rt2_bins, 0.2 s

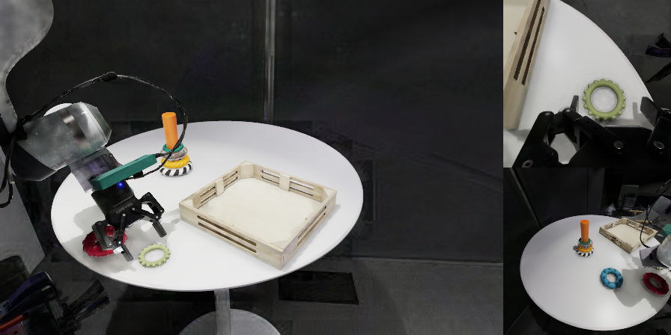R 401 62 25, 12 -63 -76, -98 -20 0, 88. Camera 179 -485 531, 61 62 -49, 71 -70 0

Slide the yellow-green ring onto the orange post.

0 130 126 127 128 128 129 0
